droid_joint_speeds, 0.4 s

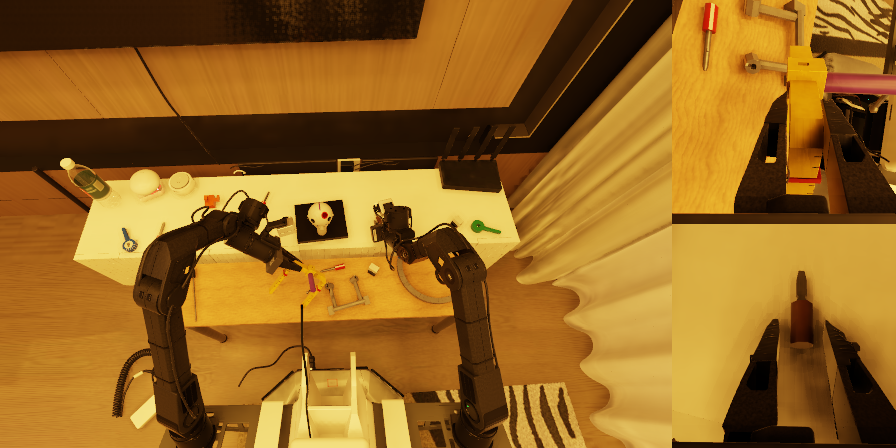R joints 19 119 -71 -33 -8 -4, 521 -163 20, 71 18 -68, 25 -97 0, 25. L joints -23 103 -90 46 -42 42, 326 86 161, -22 -78 -59, -82 -18 55, 18. Camera 34 -14 982, 45 0 -89, -1 -100 0

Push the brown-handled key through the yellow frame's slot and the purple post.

[0.00, 0.06, -0.07, 0.00, -0.01, 0.01, 1.00, 0.00, 0.00, 0.00, 0.00, 0.00, 0.00, 1.00]
